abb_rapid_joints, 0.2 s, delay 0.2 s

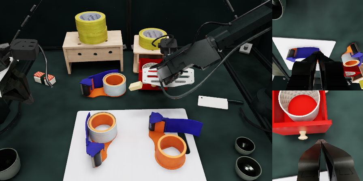R joints 6 13 20 -39 74 118, 77 -108 60, 64 -7 -77, -8 -100 3, 0. L joints -39 -43 52 21 64 -53, -79 266 141, 6 -44 -90, 99 11 1, 0. Camera -502 23 510, 77 -5 -63, -5 -100 2
T_ROB_R: MoveAbsJ [6.3,13.4,20.4,-39.1,74.3,118.0], vmax, fine, tool0;
T_ROB_R: g_MoveTo 0.0;
T_ROB_L: MoveAbsJ [-38.6,-42.9,52.1,20.7,63.7,-52.9], vmax, fine, tool0;
T_ROB_L: g_MoveTo 0.0;

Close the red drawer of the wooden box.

T_ROB_R: MoveAbsJ [6.0,14.0,19.2,-39.6,73.7,118.5], vmax, fine, tool0;
